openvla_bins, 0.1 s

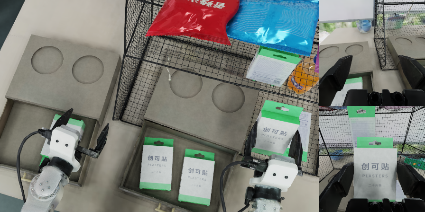R 219 50 743, 22 -93 31, 98 21 -6, 71. L -151 32 837, 37 -77 51, 92 36 -13, 81. Camera 934, 0 -35 -94

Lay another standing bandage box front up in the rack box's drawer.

122 131 131 120 125 127 204 128 128 128 128 128 128 255
